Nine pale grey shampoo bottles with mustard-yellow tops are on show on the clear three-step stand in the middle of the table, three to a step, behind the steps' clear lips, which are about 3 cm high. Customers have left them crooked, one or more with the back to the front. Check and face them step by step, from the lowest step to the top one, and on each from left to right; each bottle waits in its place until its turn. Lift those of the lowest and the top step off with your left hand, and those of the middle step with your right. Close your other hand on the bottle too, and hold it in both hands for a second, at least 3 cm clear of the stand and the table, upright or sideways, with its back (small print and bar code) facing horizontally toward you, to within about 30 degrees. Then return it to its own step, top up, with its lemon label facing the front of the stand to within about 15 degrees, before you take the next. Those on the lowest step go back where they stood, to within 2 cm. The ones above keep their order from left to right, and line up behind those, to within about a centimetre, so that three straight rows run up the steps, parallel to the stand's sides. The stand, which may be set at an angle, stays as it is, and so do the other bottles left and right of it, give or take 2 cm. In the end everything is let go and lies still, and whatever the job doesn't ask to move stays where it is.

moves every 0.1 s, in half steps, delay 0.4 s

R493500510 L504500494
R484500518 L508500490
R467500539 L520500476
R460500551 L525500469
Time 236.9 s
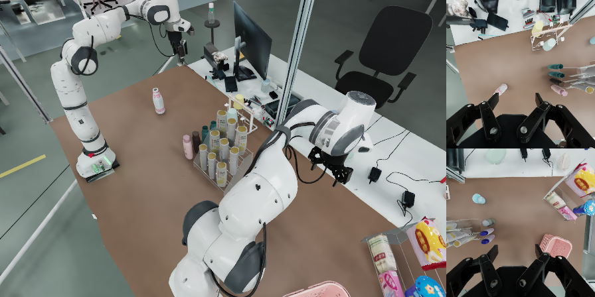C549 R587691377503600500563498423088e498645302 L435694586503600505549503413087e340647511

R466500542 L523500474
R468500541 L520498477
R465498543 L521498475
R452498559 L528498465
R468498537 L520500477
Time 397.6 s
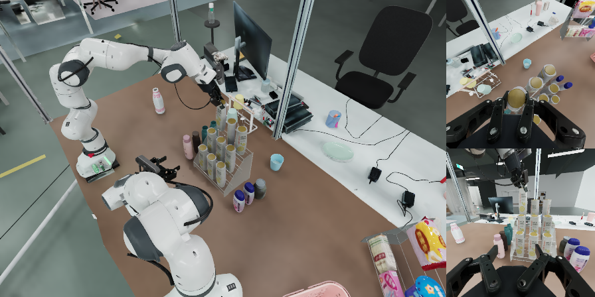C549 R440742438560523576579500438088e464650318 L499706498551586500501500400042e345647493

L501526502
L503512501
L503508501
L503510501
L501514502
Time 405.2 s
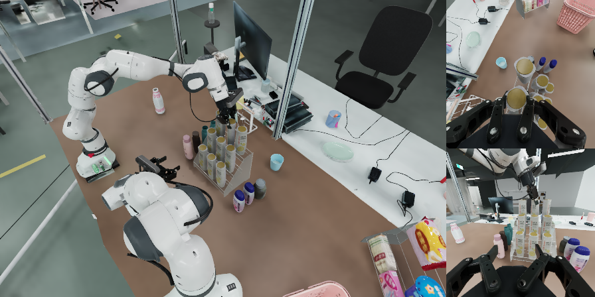C549 R440742438560523576579500438088e464650318 L510725481534591478447499415043e367660493

L499438503
L501434502
R498500501 L502438504
L503448503
R498500501 L496462495500508500490
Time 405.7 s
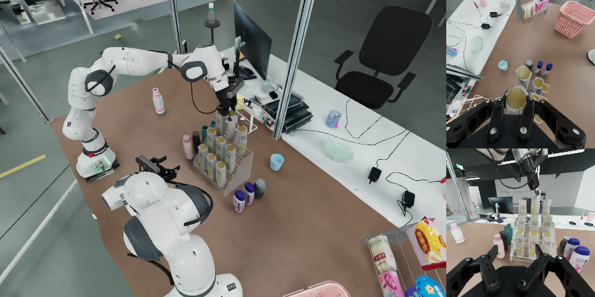C549 R440742438560523576579500438088e464650318 L510710481534591478447499415043e368660494

R498500501 L486474489500516500490
R496500502 L469492475500528500490
R496500500502502499500 L457494465500536500490
L442494454500536500490
R496502500 L442494454497530499490
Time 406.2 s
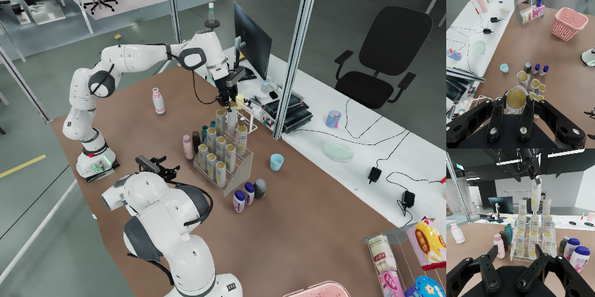C549 R440742438560523576579500438088e464650318 L510697480533592477443500418043e369661494

L447498461497524499490
L448498462499524498490
L445496461499526498490
L440496460499526498490
L438496465500524500490
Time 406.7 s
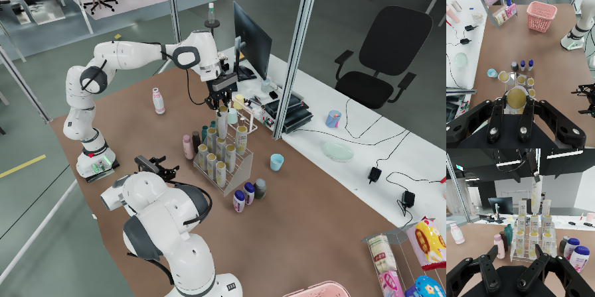C549 R439742438561522576578500438088e463651319 L498697470524592469422499437043e363656494

L437498467500524500490
L436498466498526501490
L436506470497524499490
L436514475497524499490
L433518474499524498490
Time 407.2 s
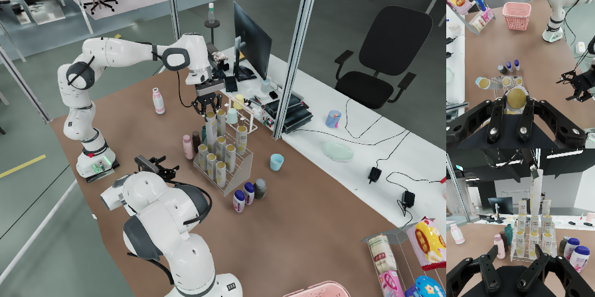C549 R439742438561522576578500437088e463651319 L484697460517592464410500457043e353650492

L459510483499514498490
L463516486499514498490
L456530485499518498490
L439542477498522501490
L458522484499514498490
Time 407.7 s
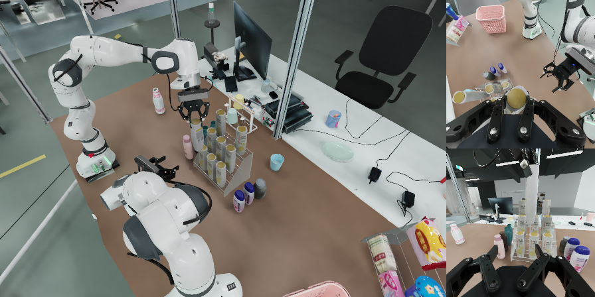C549 R439742438561522576578500437088e463651319 L468700453508592461402499478043e343646491

L466524487499516498490
L466534489499520498490
L460542485498518501490
L471528489499514498490
L484508494499508498490
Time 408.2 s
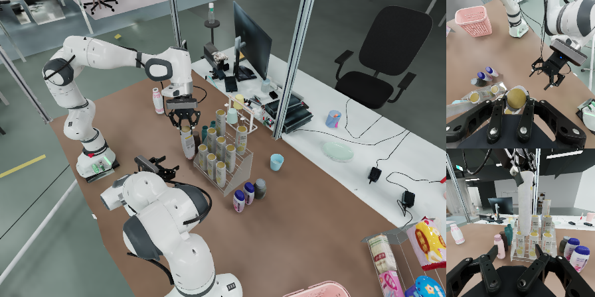C549 R439742438561522576578500437088e463651319 L457707449502592460400499494043e336644490

L487510495499510498490
L487512495499514498490
L482516495500514500490
L487510495500512500490
L489508496500510500490
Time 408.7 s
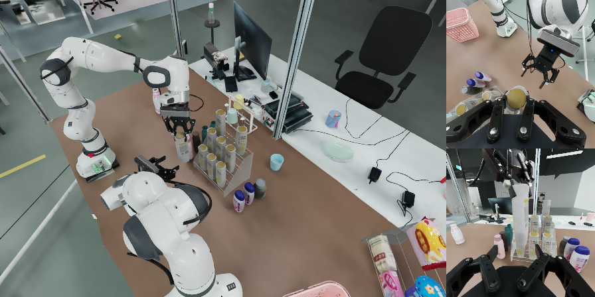C549 R439742438561522576578500437088e463651319 L450715446496592460400499507043e334643490

L492510497500510500490
L495504498
L496502500500518500490
L494502501500532500490
L496500502500538500490
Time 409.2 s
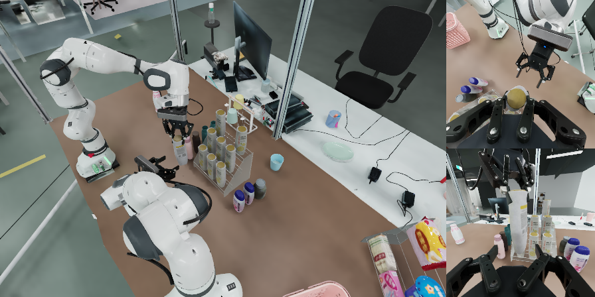C549 R439742438561522576578500437088e463651319 L447718445492592461402500520043e334643489

L501498502500538500490
L499494503500538500490
L498494501501538502490
L501496502500538500490
L499496503500540500490
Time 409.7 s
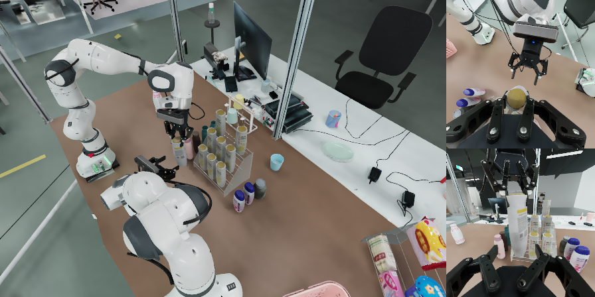C549 R439742438561522576578500437088e463651319 L446720445483592464410500543043e339645489

L500496504500540500490
L499496503501538502490
L501496502500538500490
L499494503500538500490
L500494504502530499490
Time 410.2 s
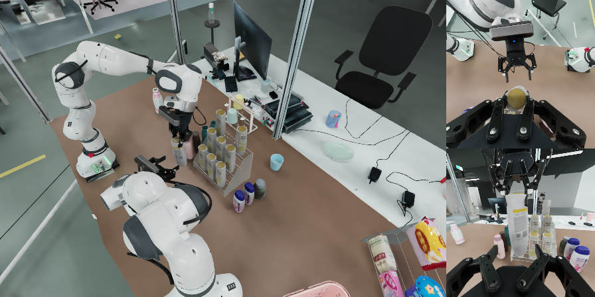C549 R439742438561522576578500437088e463651319 L445720445471591472431500572043e348648489

L501496502503522501490
L501496502500512500490
hold
L499496503
hold
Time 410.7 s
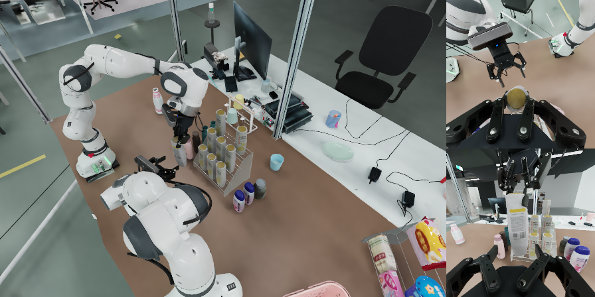C549 R439742438561522576578500437088e463651319 L445720445464591482455500589043e355652488

L497496499
hold
hold
hold
hold
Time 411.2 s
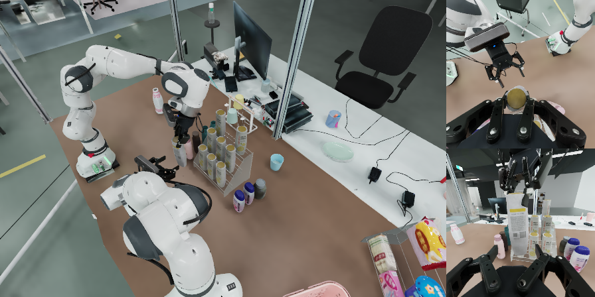C549 R439742438561522576578500437088e463651319 L445719446463591484460500592043e357652488

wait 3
R510502508
R521504517
R529508531
R530510532
R524508529
R515504517
R510502513500500500487
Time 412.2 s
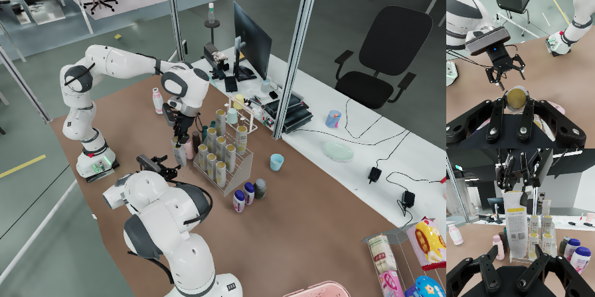C549 R442743440561522576578500437088e463651320 L445719446463591484460500592043e356652488

R510504513500500500487
R511506515500500500490
R508504514
R508502512
R508502512
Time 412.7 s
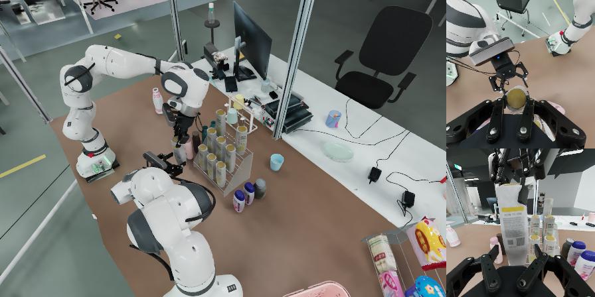C549 R447744445561522576578500437081e465652323 L445719446463591484460500592043e356652488

R510504513
R505502506500498500460
R501500502500498500460
R500500500500500500460
R502498499500500500460
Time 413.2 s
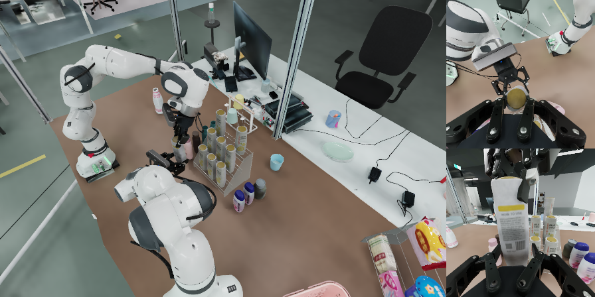C549 R449745448561522576578500437075e465653324 L445719446463591484460500592043e356652488

R502498499500500500460
R502498499500500500460
R502498499500500500460
hold
hold
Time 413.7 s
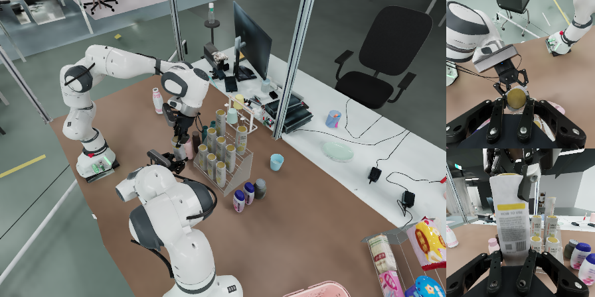C549 R449746449561522576578500438053e465653325 L445719446463591484460500592043e356652488

hold
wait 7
R500500500500500500536
R500500500500500500536
R500500500500500500536
R497502499500500500528
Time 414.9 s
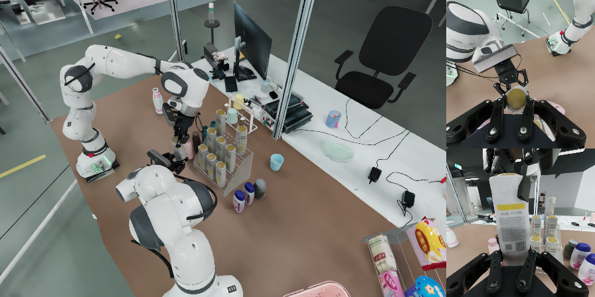C549 R449746449561523576578500438052e465653325 L445719446463591484460500592043e356652488

R490502493500500500520 L504498500500490500490
R489500490500500500511 L504498498500482500490
R477494473 L502500499499472498490
R471490461 L499502498501464497490
R465486452 L497500499500462500490
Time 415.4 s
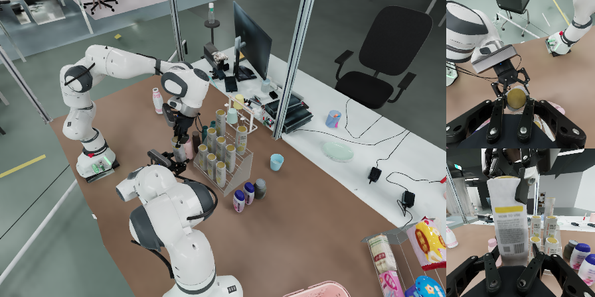C549 R450745449561522576578500438082e465652324 L445719445463591483459500591043e356652488

R467488451 L499500498500462500490
R478492466 L504502498500462500490
R485494476 L501502497499462498490
R496498491 L498500496499460498490
L500500500499460498490
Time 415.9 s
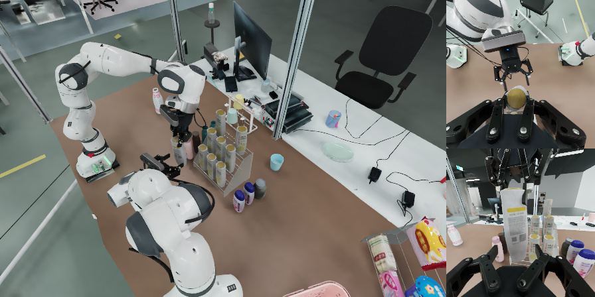C549 R443743442561522576578500438088e464651321 L445719445468591475438499578043e351649489

L500494500500462500490
L501486497498462501490
L504470498499460498490
L502460499499460498490
L505450502500462500490
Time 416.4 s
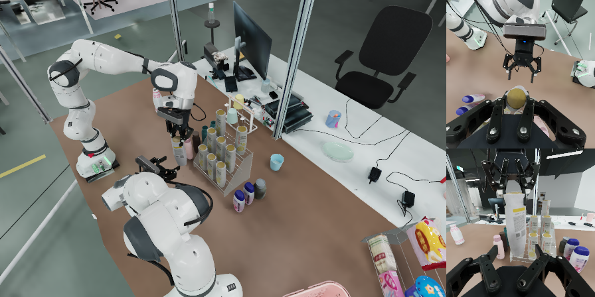C549 R440742437561522576578500438088e464650318 L445719445479592466414499551043e342646490

L513448505500462500490
L530448513500462500490
L538446516500462500490
L549452520500462500490
L559460523500464500490
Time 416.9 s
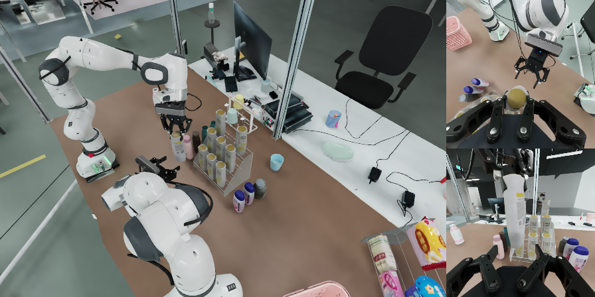C549 R440742437561522576578500437088e464650318 L446711445492591460402499518043e333643489

L542480516500478500490
L547488520500478500490
L556490525500468500490
L550490523501476497490
L549498521500478500490
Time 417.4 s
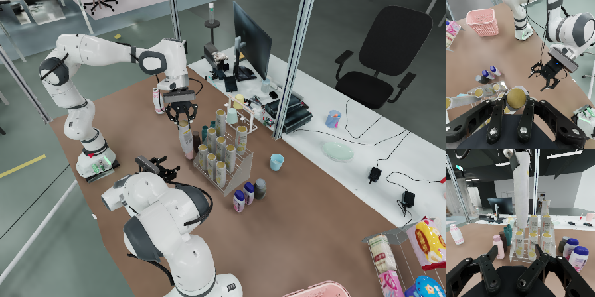C549 R440742437561522576578500437088e464650318 L457698449507591460402499482043e333643490

L557500524500470500490
L552498522502476499490
L549500521502476499490
L557498522500468500490
L549496521502476499490
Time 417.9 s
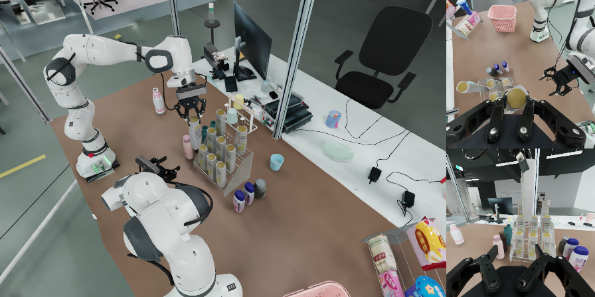C549 R440742437561522576578500437088e464650318 L469696455515591462408499460043e338644491

L548502524501478502490
L555498530500470500490
L547496525501476497490
L545502526502476499490
L550498532500468500490
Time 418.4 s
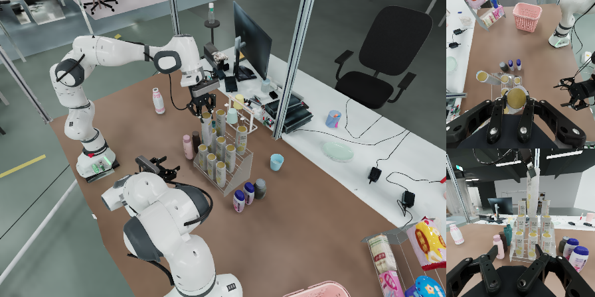C549 R440742437561522576578500437088e464650318 L481697461523591467420499440043e346647492

L545494530502478499490
L545502530502478499490
L548498533500468500490
L540496530501476497490
L538500531502476499490
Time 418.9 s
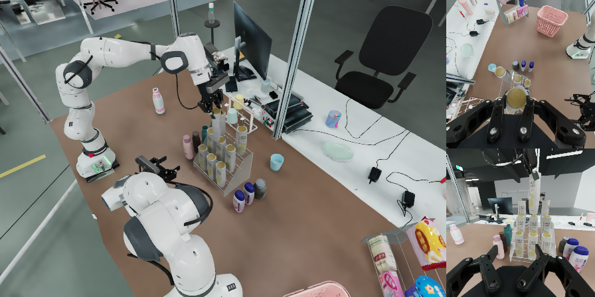C549 R440742437561522576578500437088e464650318 L493696468531591474438499422043e352650493

L543498535502468499490
L551496540502462499490
L545502532500462500490
L529512520502462499490
L517516514502460499490
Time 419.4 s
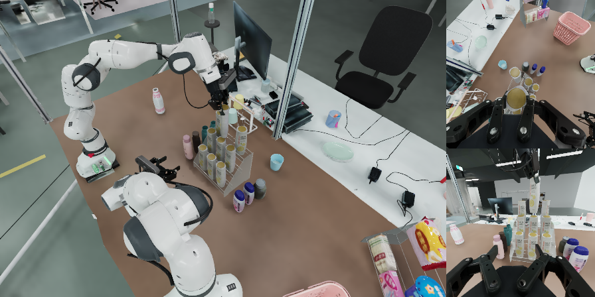C549 R440742437561522576578500437088e464650318 L502697476536591481458498409043e359654493

L509542509502460499490
L506562508502462499490
L503574503502470499490
L501566502502478499490
L500544504501486497490
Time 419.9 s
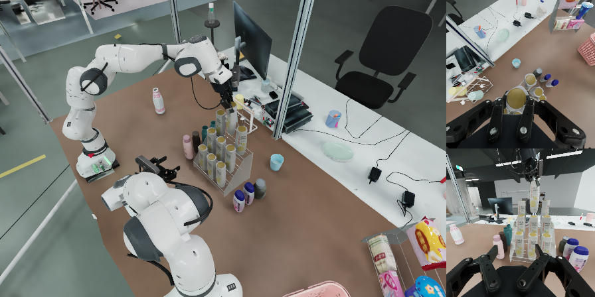C549 R440742437561522576578500437088e464650318 L510700483540592495492498400043e364657492

L502534504503494497490
L501530502
L500530500
L503524501
L503512501
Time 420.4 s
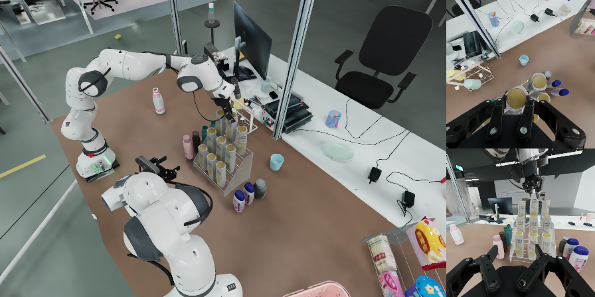C549 R440742437561522576578500437088e464650318 L511716483540592504513498401043e364657490

L503508501
L503510501
L503516501
L503516501
L503510501
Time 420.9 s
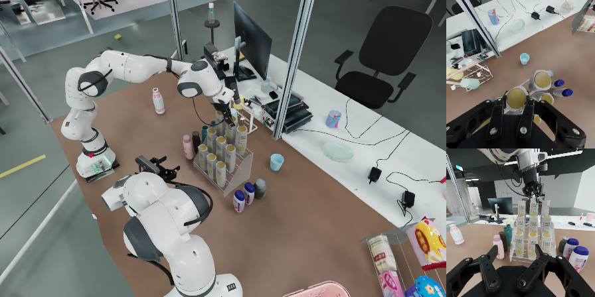C549 R440742437561522576578500437088e464650318 L510722483540591504513499401043e364657490

L503506501
L503504503
L503504503
L503502501
hold
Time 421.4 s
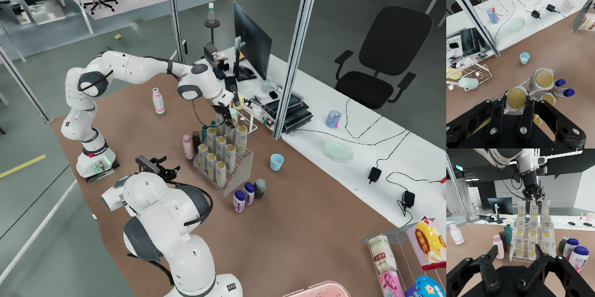C549 R440742437561522576578500437088e464650318 L510725483540591504513499401043e364657490

hold
hold
hold
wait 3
L501500502500500500521
L501500502500500500521
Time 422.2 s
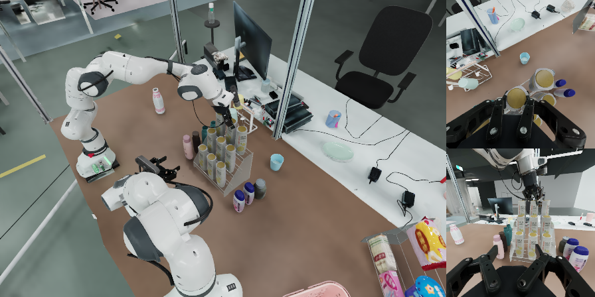C549 R440742437561522576578500437088e464650318 L511725483541591505514499401043e364657489

L501500502500500500521
L499500498500500500516
L494486496498500501507
L489472496
L479446497500502500500
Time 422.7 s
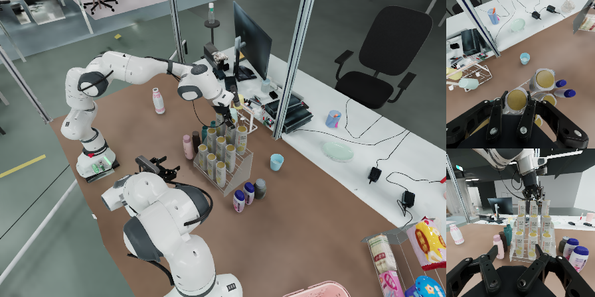C549 R440742437561522576578500437088e464650318 L511725484541591505514499401053e364657489

L473432495500506500500
L480452496
L491476495499516498505
L505490491499528494505
L511490486498534490500
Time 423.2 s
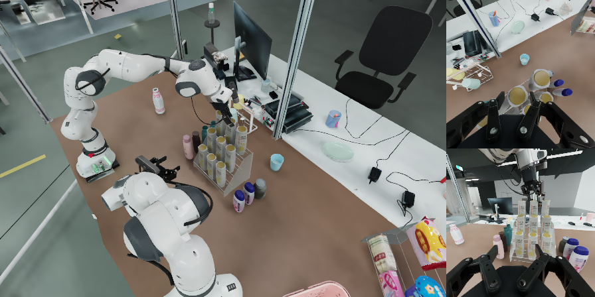C549 R440742437561522576578500437088e464650318 L509718483542591505513499401064e362656490

L511492486498534490500
L516500482498534490500
L518502483498534490500
L520500482496536491500
L520500482496534491500
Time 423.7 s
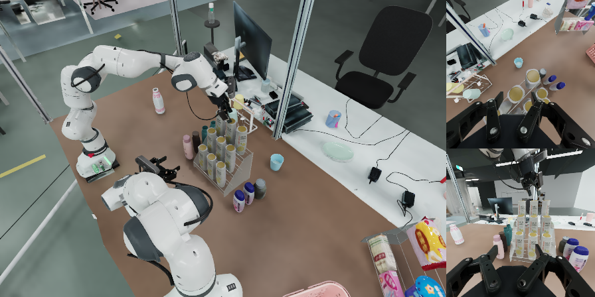C549 R440742437561522576578500437088e464650318 L509712481546589496492500400069e358653491

L515498489495520494500
L512498488496518495500
L509496487497522495500
L512498488496522495500
L508500494497512497500
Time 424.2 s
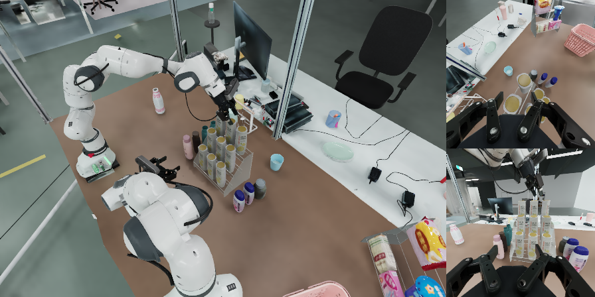C549 R440742437561522576578500437088e464650318 L513712477550584481464500407069e360654494

L508496488496518495500
L508496488495526494500
L508498494494522496500
L507500497495516498500
L505494487497516497500
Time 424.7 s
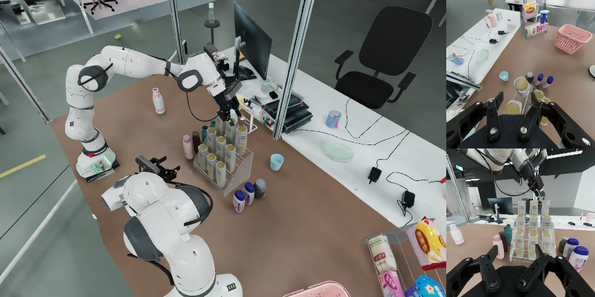C549 R440742437561522576578500437088e464650318 L515712475550582472450501413069e363656496

L503496492497510497500
L503498501
L499496498
L497496495
L499496498
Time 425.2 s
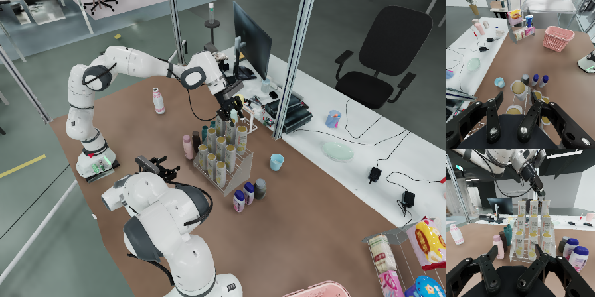C549 R440742437561522576578500437088e464650318 L517712473547579462437500423069e365658498

hold
hold
hold
L503510492
L508522488500502500500
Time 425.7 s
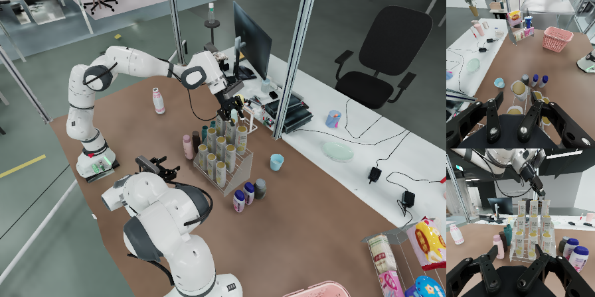C549 R440742437561522576578500437088e464650318 L517712473547579461436500423069e366659499

L516536482
L521538484
L520532486
L514520492
L513516494
L513514494
L512514492
